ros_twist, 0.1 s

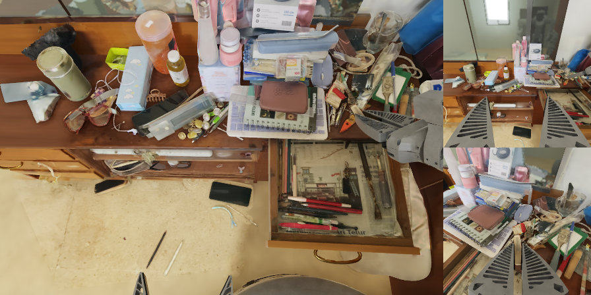R 694 -89 141, 67 33 -67, 44 -90 1, 14. L 338 266 269, 93 2 -37, 2 -100 1, 119. Camera 370 192 717, 38 7 -92, 5 -100 -5

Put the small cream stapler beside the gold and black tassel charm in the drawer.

right_twist: {linear: {x: -0.173, y: -0.022, z: -0.051}, angular: {x: 0.09, y: -0.24, z: -0.75}}
right_gripper: {position: 0.000}
left_twist: {linear: {x: 0.000, y: 0.000, z: 0.000}, angular: {x: 0.00, y: 0.00, z: 0.00}}
left_gripper: {position: 0.119}
